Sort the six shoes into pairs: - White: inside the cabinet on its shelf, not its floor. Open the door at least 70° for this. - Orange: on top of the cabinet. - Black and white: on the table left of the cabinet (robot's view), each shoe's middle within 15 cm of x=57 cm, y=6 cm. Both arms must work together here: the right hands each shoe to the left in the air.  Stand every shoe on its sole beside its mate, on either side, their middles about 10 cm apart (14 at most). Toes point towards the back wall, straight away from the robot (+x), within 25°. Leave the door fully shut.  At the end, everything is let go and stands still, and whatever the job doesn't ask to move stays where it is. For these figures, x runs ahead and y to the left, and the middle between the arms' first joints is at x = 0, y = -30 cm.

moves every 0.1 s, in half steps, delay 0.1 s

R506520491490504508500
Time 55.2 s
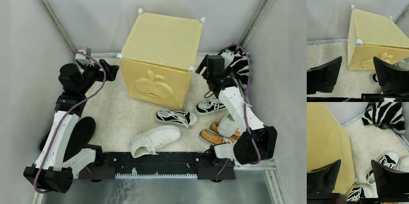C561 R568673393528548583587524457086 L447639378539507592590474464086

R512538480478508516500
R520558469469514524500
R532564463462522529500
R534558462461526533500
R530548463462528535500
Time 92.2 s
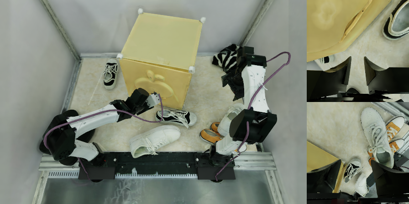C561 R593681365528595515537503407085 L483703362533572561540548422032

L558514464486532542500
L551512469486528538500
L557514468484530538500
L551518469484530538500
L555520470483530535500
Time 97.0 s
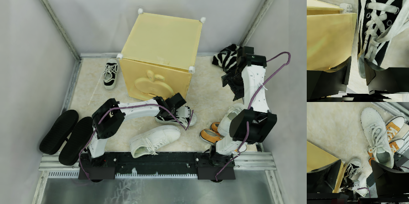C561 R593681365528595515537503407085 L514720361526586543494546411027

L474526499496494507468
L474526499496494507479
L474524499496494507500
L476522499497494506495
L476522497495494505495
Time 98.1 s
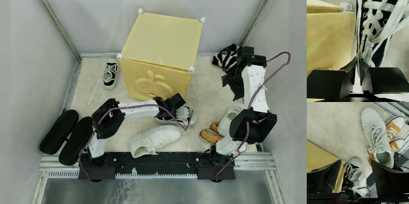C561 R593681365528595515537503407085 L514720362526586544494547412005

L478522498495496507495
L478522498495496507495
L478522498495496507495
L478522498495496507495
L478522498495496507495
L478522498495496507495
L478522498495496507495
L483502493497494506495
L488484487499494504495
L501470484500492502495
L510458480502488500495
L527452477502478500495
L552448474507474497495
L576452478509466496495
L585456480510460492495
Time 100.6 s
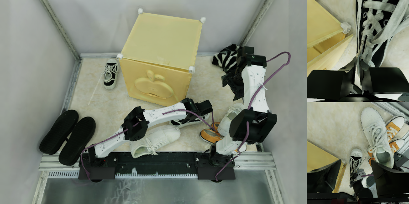C561 R593681365528595515537503407085 L531720354502586550524548416005

L533516507505498485495
L531516506503500484495
L528512503500500488516
L522508500500500492516
L525490497500498492520
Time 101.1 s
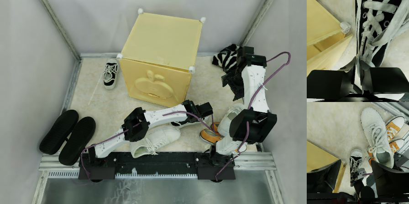C561 R593681365528595515537503407085 L532721354503586552524550417018

L522468490499498496508
L527454487499500494507
L532444484500500492500
L523450486500502492500
L521460488500502492500
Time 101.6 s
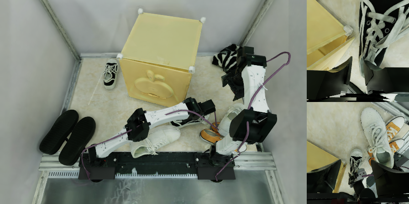C561 R593681365528595515537503407085 L536716355505586551527548416027

L511476488
L512480490
L512482492501502494500
L512484492503502494500
L512484492503502494500
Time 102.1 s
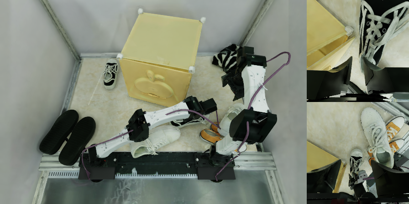C561 R593681365528595515537503407085 L536715354505587550526547416027

L511484494503502494500
L511484494503502494500
L511484496503502494500
L509484498503502494500
L508484502
L503486505
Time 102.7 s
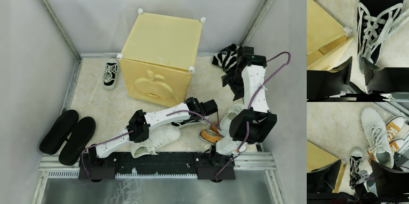C561 R593681365528595515537503407085 L537715353506586550526547415027

L501486504
L499486504
L497486504
L498486502
L498488502
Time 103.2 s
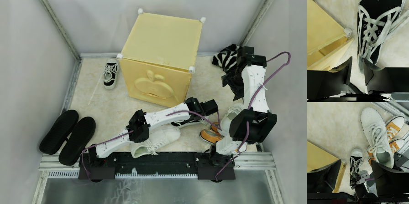C561 R593681365528595515537503407085 L538714353507586550526547416027

L498492502
L496496501
L496502501
L498504502
L500504502
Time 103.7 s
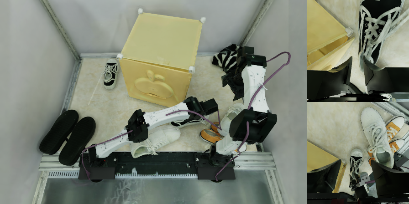C561 R593681365528595515537503407085 L537713353508586550527547416027

hold
hold
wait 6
L500504500
L498508502
L498508500
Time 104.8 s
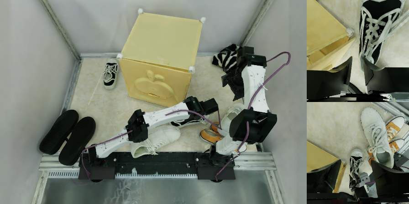C561 R593681365528595515537503407085 L538712353509586551527547416027

L496510499
L496508499
R492502500499500504500 L498490491500502500500
R484504499500500508500 L500472482501506496500
R462518495499502516500 L500448469500512488500
R443532489497504526500 L502422458502516478500
R422546483495506534500 L508398457505520462500
R409548484495508538500 L522386461506520450500
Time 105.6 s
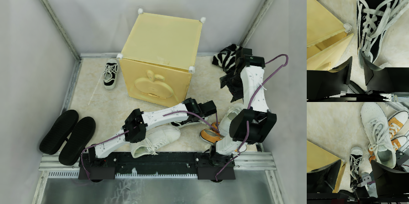C561 R587686363519598510536503407085 L534707349513585551524547415027

R405548487497508538500 L525398468506520446500
R427530496500508531500 L531432479502516458500
R425532496498508530500 L527454477503516462500
R423532495498510532500 L523462474503518462500
R409542488493508537500 L509462467504520460500
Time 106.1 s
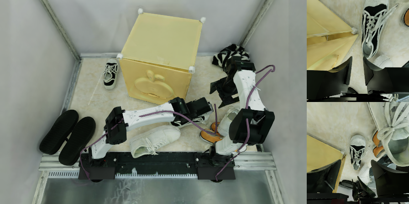C561 R575693361505600506533504406085 L533698347530579553527546416027

R423534489494508531500 L514448470504518460500
R422532491494508531500 L521434474505518454500
R418534490491508533500 L521436474505520452500
R409544484487508536500 L509452467505522454500
R423536487488508530500 L510458469503520462500
